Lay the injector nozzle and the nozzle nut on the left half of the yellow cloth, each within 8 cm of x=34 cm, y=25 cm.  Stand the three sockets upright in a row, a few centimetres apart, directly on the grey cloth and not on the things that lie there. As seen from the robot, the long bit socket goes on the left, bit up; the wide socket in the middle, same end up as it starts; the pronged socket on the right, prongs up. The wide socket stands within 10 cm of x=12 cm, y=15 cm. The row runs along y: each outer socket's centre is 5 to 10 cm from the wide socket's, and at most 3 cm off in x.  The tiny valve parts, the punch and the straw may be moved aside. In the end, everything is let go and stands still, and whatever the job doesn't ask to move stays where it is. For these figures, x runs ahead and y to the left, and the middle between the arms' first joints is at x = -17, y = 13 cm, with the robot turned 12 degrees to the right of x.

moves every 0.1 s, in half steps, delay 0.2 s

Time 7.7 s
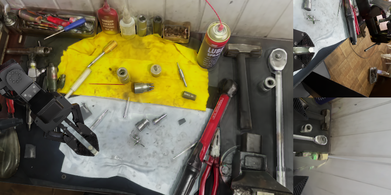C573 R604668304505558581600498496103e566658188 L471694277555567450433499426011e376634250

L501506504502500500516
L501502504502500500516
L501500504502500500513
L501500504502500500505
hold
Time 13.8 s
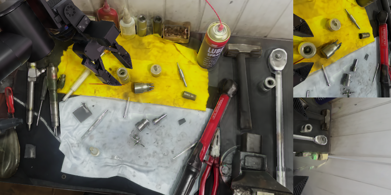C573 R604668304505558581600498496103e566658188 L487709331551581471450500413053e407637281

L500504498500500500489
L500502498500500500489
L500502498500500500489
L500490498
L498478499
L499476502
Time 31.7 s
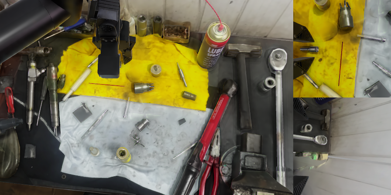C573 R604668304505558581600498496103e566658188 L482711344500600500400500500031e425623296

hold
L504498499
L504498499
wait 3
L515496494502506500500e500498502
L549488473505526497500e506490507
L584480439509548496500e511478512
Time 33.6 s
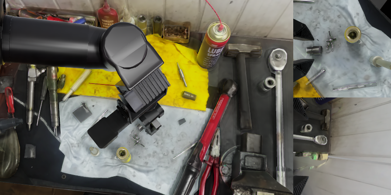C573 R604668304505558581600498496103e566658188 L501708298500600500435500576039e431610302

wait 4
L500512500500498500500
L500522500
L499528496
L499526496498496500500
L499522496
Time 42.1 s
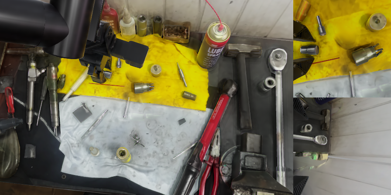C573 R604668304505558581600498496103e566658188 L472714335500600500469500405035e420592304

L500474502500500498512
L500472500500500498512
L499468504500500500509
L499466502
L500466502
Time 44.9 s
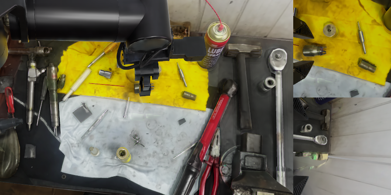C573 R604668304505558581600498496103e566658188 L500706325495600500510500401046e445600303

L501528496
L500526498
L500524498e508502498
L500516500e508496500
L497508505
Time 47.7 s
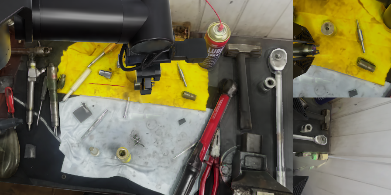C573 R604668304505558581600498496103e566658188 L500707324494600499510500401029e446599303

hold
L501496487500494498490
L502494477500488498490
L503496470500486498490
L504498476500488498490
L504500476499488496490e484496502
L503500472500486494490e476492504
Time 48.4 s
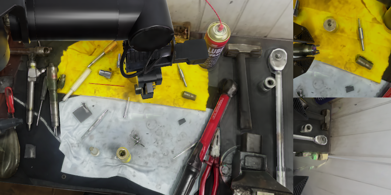C573 R604668304505558581600498496103e566658188 L501705320496600500518501402029e444601303

L496496478502486493490
L498498484503488495490
L501500479502488493490
L505500470501486489490
L500502469501484489490
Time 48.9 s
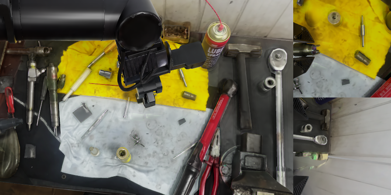C573 R604668304505558581600498496103e566658188 L502704314501600501530501405029e438601304

L498504476502488491490
L499502473504488491490
L503500470505486486490
L501502465504486484490
L497504474502488491490
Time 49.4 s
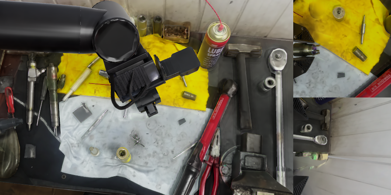C573 R604668304505558581600498496103e566658188 L504703308510599506542501409029e428605303

L499504471503490489490
L505500472508486483490
L499504465508486483490
L499506465510486483490
L499504465510484481490
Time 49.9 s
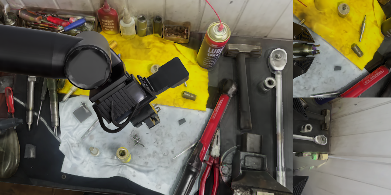C573 R604668304505558581600498496103e566658188 L505703303522596514552501415029e416610299

L497504466506488484490
L497506466511488485490
L502504467514486482490
L496510460507490486490
L495508464511490485490
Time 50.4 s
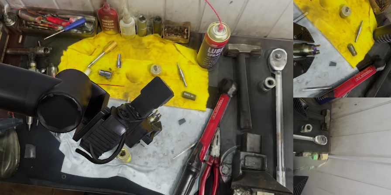C573 R604668304505558581600498496103e566658188 L507702297535589530563501423029e406618293

L500504467516486481490
L496510462507490488490
L496512462509492487490
L503504470519486479490
L497514464507492488490
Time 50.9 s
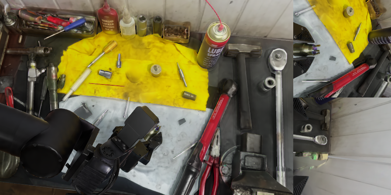C573 R604668304505558581600498496103e566658188 L507702292544578545571501429029e400627285

L496516460508494490490
L504500476522488482490
L501514456520486480490
L503516454520488480490
L501516454522488482490
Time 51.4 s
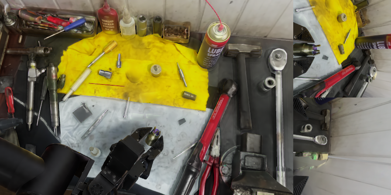C573 R604668304505558581600498496103e566658188 L508701288549560563578501438029e400637276

L502514458524488481490
L504514460524488481490
L505512462525488483490e522554416
L505512464525490483490e521552406
L499518463523488484490
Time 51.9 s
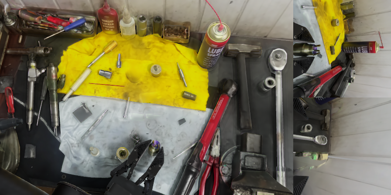C573 R604668304505558581600498496103e566658188 L509701281550531581585501448029e406650263

L497528474513492493490
L504532484
L503524495e496512453
L503516495e489510449
L492518492
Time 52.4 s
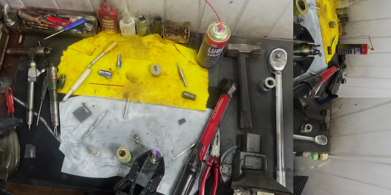C573 R604668304505558581600498496103e566658188 L510706277547515587588501453029e412658249

L496508491498500499514
L502500493500500498514
L501498496500500500511
L501500496
hold
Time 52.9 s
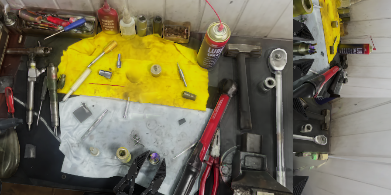C573 R604668304505558581600498496103e566658188 L509708276546516587588500453039e411659243

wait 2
L500488498
L500476500
L500478500e478496477
L500476502e476496469
L491480498
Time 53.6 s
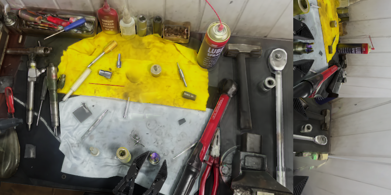C573 R604668304505558581600498496103e566658188 L510705276547516587588500453041e409659243

L496472499
L498470500
L500470500e481494482
L500470502e480494478
L494474500
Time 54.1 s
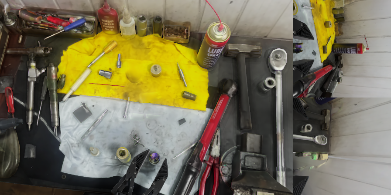C573 R604668304505558581600498496103e566658188 L510698276547516587588500453041e404657240

L496472499
L498470500
L500470500e485494483
L500482500e489498482
L495498497
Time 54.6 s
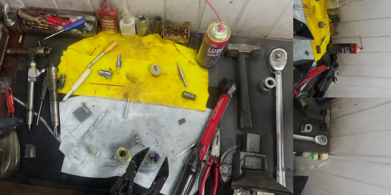C573 R604668304505558581600498496103e566658188 L509692276546516587588500453041e401656238

hold
hold
hold
hold
hold
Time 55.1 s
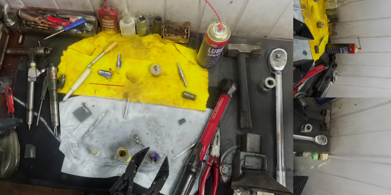C573 R604668304505558581600498496103e566658188 L509690276546516587588500453041e400656236

hold
hold
hold
hold
hold
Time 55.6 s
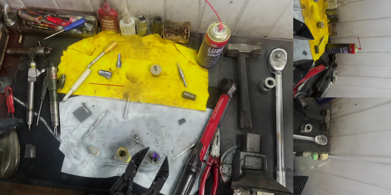C573 R604668304505558581600498496103e566658188 L509690276546516587588500453041e400656236

hold
hold
hold
hold
hold
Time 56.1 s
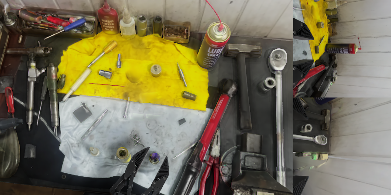C573 R604668304505558581600498496103e566658188 L509690276546516587588500453041e400656236

done
